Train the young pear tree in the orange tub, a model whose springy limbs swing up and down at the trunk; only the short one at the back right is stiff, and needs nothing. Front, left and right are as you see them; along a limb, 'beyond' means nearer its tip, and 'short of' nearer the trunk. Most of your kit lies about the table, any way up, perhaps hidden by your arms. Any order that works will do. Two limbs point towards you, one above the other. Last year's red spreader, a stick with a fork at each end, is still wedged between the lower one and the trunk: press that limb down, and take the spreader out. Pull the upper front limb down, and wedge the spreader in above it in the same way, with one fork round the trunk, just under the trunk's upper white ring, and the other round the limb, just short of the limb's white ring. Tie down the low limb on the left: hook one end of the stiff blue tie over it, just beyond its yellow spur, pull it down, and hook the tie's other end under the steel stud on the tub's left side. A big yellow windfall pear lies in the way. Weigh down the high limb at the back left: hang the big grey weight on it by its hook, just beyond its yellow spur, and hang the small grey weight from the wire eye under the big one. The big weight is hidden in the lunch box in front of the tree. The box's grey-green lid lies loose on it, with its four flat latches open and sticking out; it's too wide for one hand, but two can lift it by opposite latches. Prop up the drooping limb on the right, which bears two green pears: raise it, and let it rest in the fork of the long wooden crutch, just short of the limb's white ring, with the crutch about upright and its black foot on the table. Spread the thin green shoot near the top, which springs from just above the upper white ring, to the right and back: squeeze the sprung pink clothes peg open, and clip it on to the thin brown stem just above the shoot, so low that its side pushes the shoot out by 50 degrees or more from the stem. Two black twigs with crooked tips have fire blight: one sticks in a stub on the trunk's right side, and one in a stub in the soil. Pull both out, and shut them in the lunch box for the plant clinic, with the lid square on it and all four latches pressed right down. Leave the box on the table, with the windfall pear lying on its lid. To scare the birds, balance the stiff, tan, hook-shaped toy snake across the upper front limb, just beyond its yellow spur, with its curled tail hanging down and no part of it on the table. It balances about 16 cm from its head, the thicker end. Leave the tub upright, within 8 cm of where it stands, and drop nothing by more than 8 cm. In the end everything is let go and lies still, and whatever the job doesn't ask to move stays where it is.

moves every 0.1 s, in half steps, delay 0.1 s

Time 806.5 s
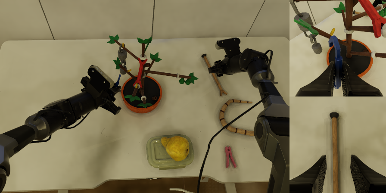C560 R574703400484586549596501529037 L485678363554550568572514433009

R503506501 L509488503506508500492
R503506501 L509490501504506499492
R503504501 L506490500
R503504501 L507490502
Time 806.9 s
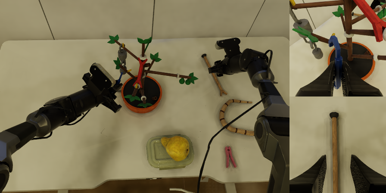C560 R574703400484586549595501530037 L485678363555549567571515431009

R501504502 L507490502
R501504502 L507488502
R501504502 L507488502
R501504502 L506490500
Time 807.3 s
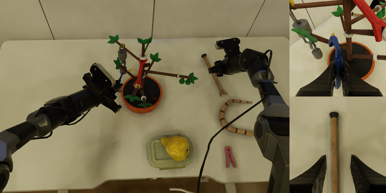C560 R574703399484586549595500530037 L485678363555549567571515431009

R501504502 L506490500
L506490500
L506490500
L506490500
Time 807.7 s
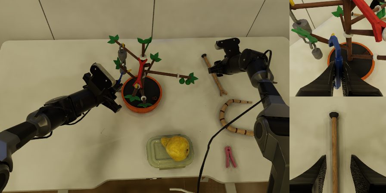C560 R574704400485586549595500530037 L485678363555549567571515431009

L506490500
L506490500
L504490501
L504492501
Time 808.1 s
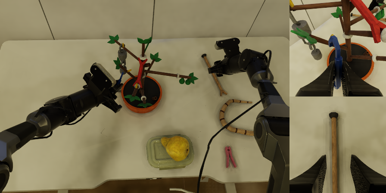C560 R574704400485585550595500530037 L486677363556549567570515430009

L503494501
L501496502
L501496502
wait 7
L500500506501502504492
L497500511504506505492
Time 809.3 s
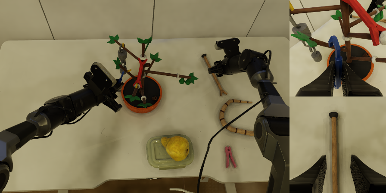C560 R574704400485586550595500530037 L486677363557548567570516430009

L497500524504508507492
L496504528502508508492
L499504523502504506492
L500506521
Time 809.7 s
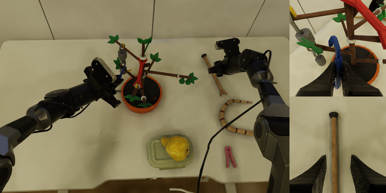C560 R574704400485586550595500530037 L486676367558548566566521427009

L500506519
L500506519
L500506519
L500504513
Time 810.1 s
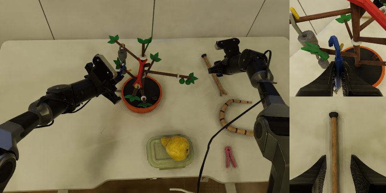C560 R574704400485586550595500530037 L486676370558548566565521427009

L500504513
L500504513
L501504510499500503492
L499502504501500504492
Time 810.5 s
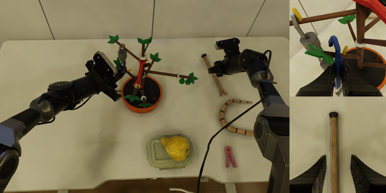C560 R574704400485586550595500530037 L486676372558548566565521427009

hold
L496504501
L496504501
L496504501
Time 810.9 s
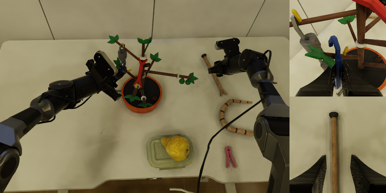C560 R574704400485586550595500530037 L486676372558549566564522427009

hold
L498504501
hold
L498504501
L496504501
L496504501
L496504501
L496504501
L496504501
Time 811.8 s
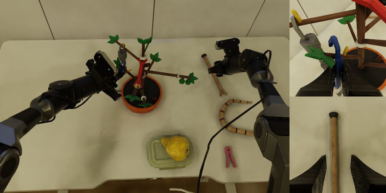C560 R574704400485586550595500530037 L486676373558548566564523427009

L496504501
L496504501
L498504501
hold
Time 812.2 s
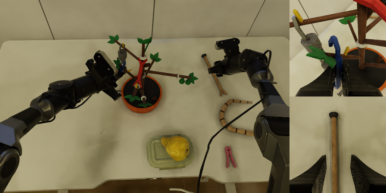C560 R574704400485586550595500530037 L486676373557548566565523427009

hold
L498504501
L498504501
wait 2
L497512497497500499492
L496522495495500497492
L494532495
L496538495
L496540495499500496492
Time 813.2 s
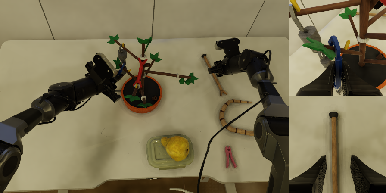C560 R574704400485586550595500530037 L485680373557550566566521428009

L498538494498496494492
L497542490489486485492
L502544485482480476492
L501546483477474472492
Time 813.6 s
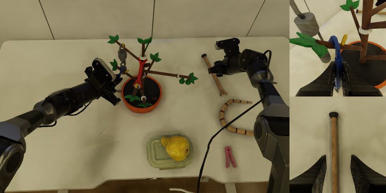C560 R574704400485586550595500530037 L484685372556548568570517430009

L499548484474472470492
L499556484478472469492
L497562484483474472492
L498552486490484482492
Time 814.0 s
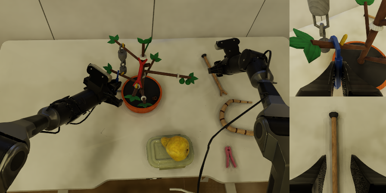C560 R574704400485586550595500530037 L483690371552546572582496443009

L498552486491486486492
L500550487491488486492
L502550485491490486492
L502546485493492490492
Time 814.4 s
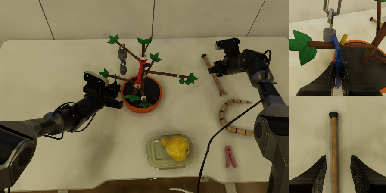C560 R574704400485586550595500530037 L482695371550543576586485452009

L503542484493494492492
L503540484494494494492
L503538482494496494492
L500530487
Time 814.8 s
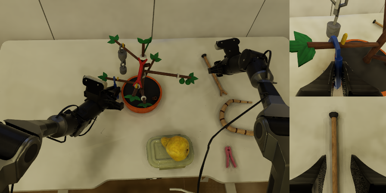C560 R574704400485586550595500530037 L482699372548540578588479457009

L499522490496500501492
L499518490
L501518489
L501518489
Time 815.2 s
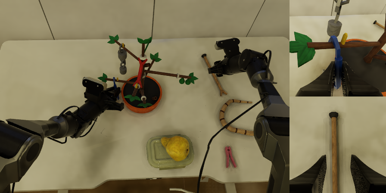C560 R574704400485586550595500530037 L482699372548539578588479457009

L501518489
L501518489
L501518489
L501516489
L501514489
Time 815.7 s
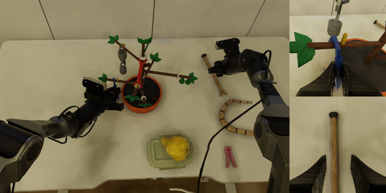C560 R574704400485586550595500530037 L482700371548540578588479457009

L501512491
L502510493
L502510493
L502508493
L502508493
L502508493
L502508493
L502508493
L503506495
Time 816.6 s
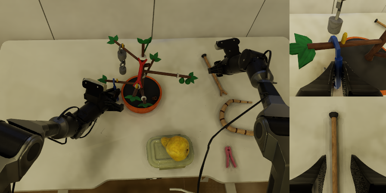C560 R574704400485586550595500530037 L482701371547541578588479458009

L503504497
L503504497
L503502497
L503502497
L503502497
L503502497
L503502497
L503502497
L504498492
L505494488498500501492
L504498492504498501492
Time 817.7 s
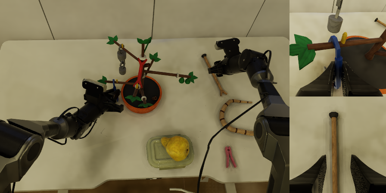C560 R574704400485586550595500530037 L481701370547541578588478458009

L505502496511498501492
L507500502520498502492
L506500506523498501492
L504502507526498502492
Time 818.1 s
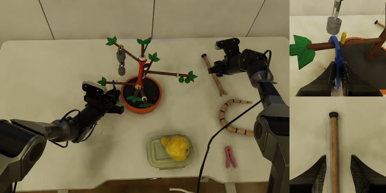C560 R574704400485586550595500530037 L482701370546535582589482458009

L504502507526498504492
L505498509526498504492
L508496512526498502492
L507496510521498502492
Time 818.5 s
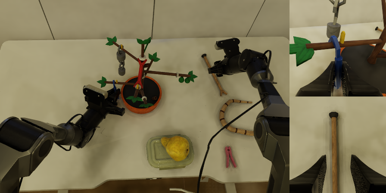C560 R574704400485586550595500530037 L482701372545524586590488457009

L507496508517498501492
L504496507509500503492
L504496505505502503492
L505492503
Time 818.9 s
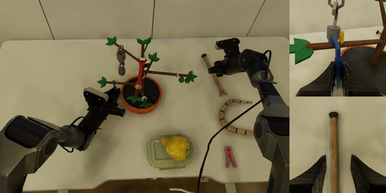C560 R574704400485586550595500530037 L482701372544518588590492457009

L505486503501500502492
L504480501497500505492
L504472501496500508492
L504464501498500507492
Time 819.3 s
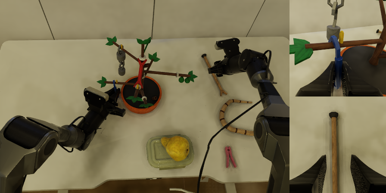C560 R574704400485586550595500530037 L482701372543520588590492457009

L504460501498500507492
L505462503
L504466505
L502476508
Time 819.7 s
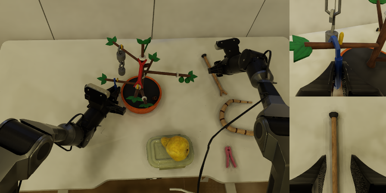C560 R574704400485586550595500530037 L482697372543524587590494457009

L501480510506500500492
L501482510506500498492
L501480510
L501480510
L499480511
L499482511
L501482510
L499482511
L499480511
L499480511
L501482510
L501482510
L499482511
L499480511
L499480511
L499482511
L501482510
L499480511
L499482511
L499482511
L501482510
L499480511506498498492
L499480511
L501482510
L501480510
L501480510
L501474510
L502468512
L500464513
L500458513
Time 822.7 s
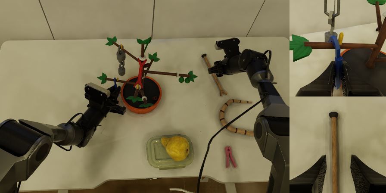C560 R574704400485586550595500530037 L482697371543525587590495457009

L500458515505498496492
L500458515505498496492
L500462515507498496492
L501466516510500497492
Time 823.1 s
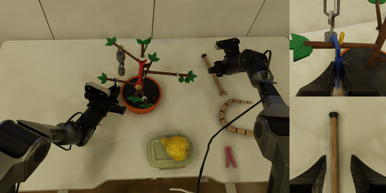C560 R574704400485586550595500530037 L482697371543527586590495457009

L501466516510500497492
L501464516511498496492
L501464516509498495492
L501464516509498495492
L501464516509498495492
L501464516509498495492
L501464516509498495492
L501464516509498495492
L501466516510498497492
L501466516510498497492
L500466515509498495492
L500466515509498495492
L500466515509498495492
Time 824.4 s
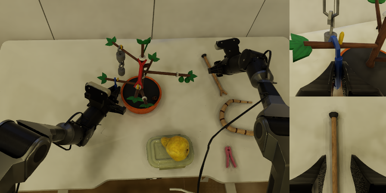C560 R574704400485586550595500530037 L482697371543527586590496457009

L500466515509498495492
L500466515509498495492
L500466515509498495492
L500468515509498495492
L500468515509498495492
L500468515509498495492
L500468515509498495492
L500468515509498495492
L500472513507498496492
L499474511507498496492
L499476509507500496492
L499476509507498496492
L499486503505498494492
L501494497
L501488502505498494492
L499482504507500496492
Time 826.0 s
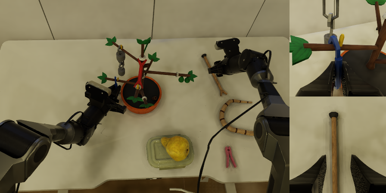C560 R574704400485586550595500530037 L482696372542526587590496457009

L499484504505500496516
L499484504505500496516
L499484504505500496512
L498496501
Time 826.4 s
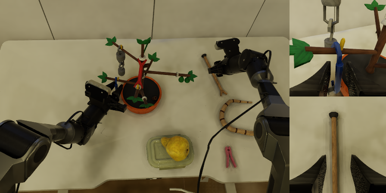C560 R574704400485586550595500530037 L483694373543523587590496457023

L497504499
L497504499
L491498486
L486492475499498498500
L474488456
